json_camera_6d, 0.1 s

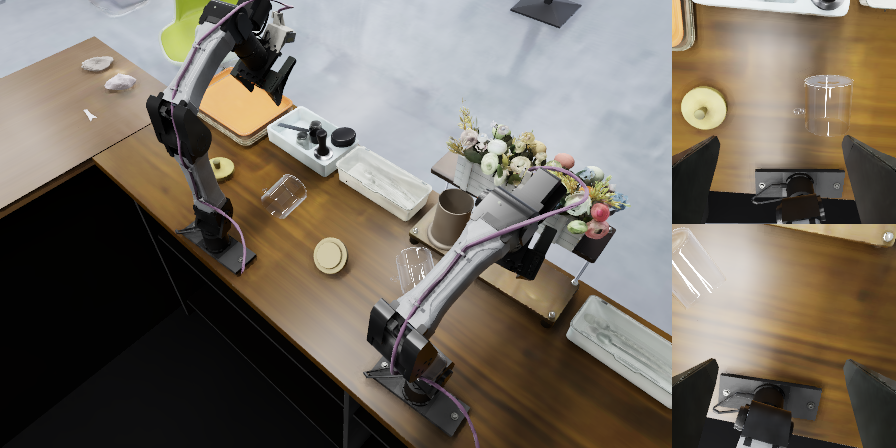R 305 69 982, 25 18 95, 86 42 -30, 87. L -173 -322 1267, 30 27 91, 79 47 -40, 87. Camera 1092, -1 -63 -78
{"right": {"position": [0.305, 0.069, 0.982], "rotation": [0.451, -0.892, 0.045, 0.856, 0.418, -0.303], "gripper": 0.087}, "left": {"position": [-0.173, -0.322, 1.267], "rotation": [0.541, -0.838, 0.072, 0.786, 0.473, -0.399], "gripper": 0.087}}

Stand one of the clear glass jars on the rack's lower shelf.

{"right": {"position": [0.257, 0.079, 1.047], "rotation": [0.230, -0.973, 0.008, 0.971, 0.229, -0.062], "gripper": 0.087}, "left": {"position": [-0.173, -0.322, 1.267], "rotation": [0.541, -0.838, 0.072, 0.786, 0.473, -0.399], "gripper": 0.087}}
